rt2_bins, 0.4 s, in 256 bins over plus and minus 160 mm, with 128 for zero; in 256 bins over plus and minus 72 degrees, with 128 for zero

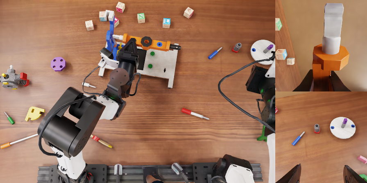R 299 -342 234, 75 -23 -62, -29 -96 0, 50. L 440 52 168, 98 -22 0, 0 1 100, 16. Camera 37 35 886, 30 0 -95, -1 -100 -1

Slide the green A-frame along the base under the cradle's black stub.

0 128 128 128 128 128 128 122 129 133 128 128 128 129 250
